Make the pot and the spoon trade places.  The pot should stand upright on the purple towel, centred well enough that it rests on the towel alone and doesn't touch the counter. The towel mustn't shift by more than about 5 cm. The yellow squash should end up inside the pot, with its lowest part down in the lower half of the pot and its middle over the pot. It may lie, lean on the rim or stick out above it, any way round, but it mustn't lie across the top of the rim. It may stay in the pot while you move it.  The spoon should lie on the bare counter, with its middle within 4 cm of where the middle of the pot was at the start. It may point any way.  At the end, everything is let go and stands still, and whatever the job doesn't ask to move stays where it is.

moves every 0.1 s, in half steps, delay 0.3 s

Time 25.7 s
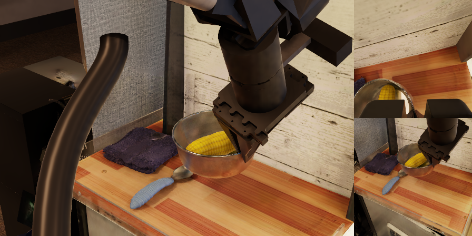C527 R518581384526582550563525427002

R437520535492508501498
R437520537492510501498
R439520535492510501498
R445520532492510501498
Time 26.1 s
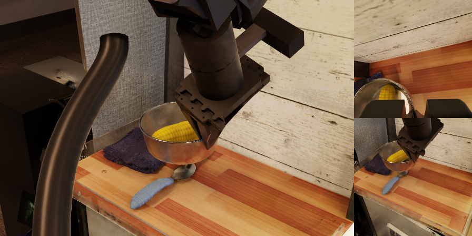C527 R507581393523584550564526427002

R455528534492510501498
R467534534492510501498
R477538532492508499498
R489536520492508499498
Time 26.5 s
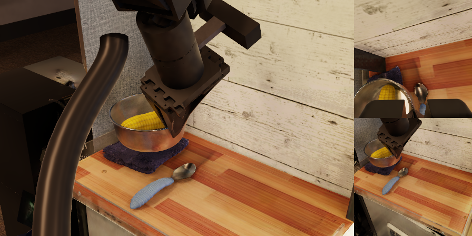C527 R495581401522584550564526427002

R501534520494506499498
R509536519494506499498
R507542519492504499498
R505540517492502499498
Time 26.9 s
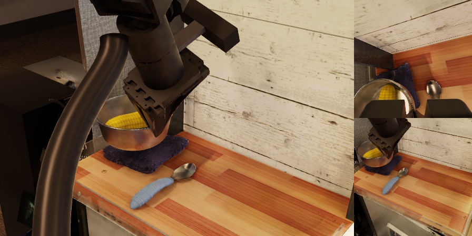C527 R490584405523584549562526426002

R505532517493502497498
R507528517495502497498
R509530515495502497498
R508532513494502499498
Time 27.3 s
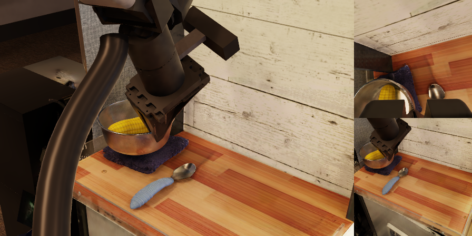C527 R490587407523585548561526425002

R508532511492502499498
R507528507492502499498
R507522507494502499498
R505520505493502497498
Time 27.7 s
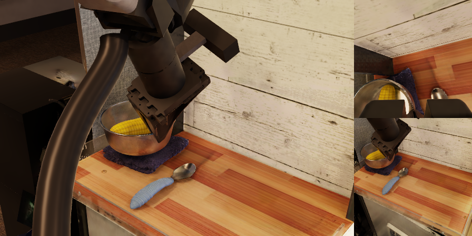C527 R491589409523584549561526425002

R505520505493502497498
R505520505493502497498
R507520505
R505516503
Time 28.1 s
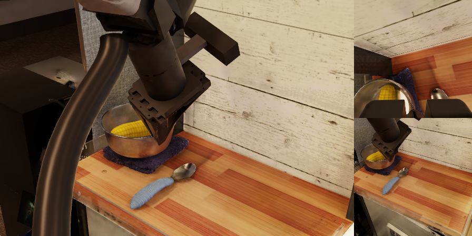C527 R491590409523585548561526425002

R504510501
R502506500
R502506498
R502504498
